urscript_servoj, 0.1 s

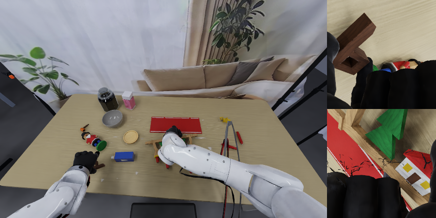R joints -55 -66 17 -92 -88 24 62, 441 -85 48, -4 -18 -98, -100 -1 5, 57, tips -6 -110 211, 9 -178 203, -4 -128 129, 4 -129 100, 23 -132 101. L joints 127 -35 -78 -123 79 38 -29, 301 344 62, 2 0 -100, 92 40 2, 36, tips -19 135 198, -6 176 189, -21 138 96, -6 135 87, 10 128 81. Camera 90 -17 708, 67 1 -74, 1 -100 -1
servoj([-0.9594, -1.1605, 0.2940, -1.6078, -1.5368, 0.4140, 1.0853]) # right
rq_move(106) # right
set_thumb([-0.006, -0.110, 0.211]) # right
set_index([0.009, -0.178, 0.203]) # right
set_middle([-0.004, -0.128, 0.129]) # right
set_ring([0.004, -0.129, 0.100]) # right
set_little([0.023, -0.132, 0.101]) # right
servoj([2.2118, -0.6059, -1.3586, -2.1497, 1.3869, 0.6582, -0.5070]) # left
rq_move(158) # left
set_thumb([-0.019, 0.135, 0.198]) # left
set_index([-0.006, 0.176, 0.189]) # left
set_middle([-0.021, 0.138, 0.096]) # left
set_ring([-0.006, 0.135, 0.087]) # left
set_little([0.010, 0.128, 0.081]) # left

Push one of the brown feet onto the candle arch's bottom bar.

servoj([-0.9529, -1.1579, 0.2987, -1.6186, -1.5372, 0.4126, 1.0890]) # right
rq_move(224) # right
set_thumb([-0.007, -0.110, 0.211]) # right
servoj([2.2121, -0.6067, -1.3591, -2.1499, 1.3877, 0.6574, -0.5074]) # left
rq_move(255) # left
set_thumb([-0.020, 0.135, 0.198]) # left
set_index([-0.006, 0.176, 0.190]) # left
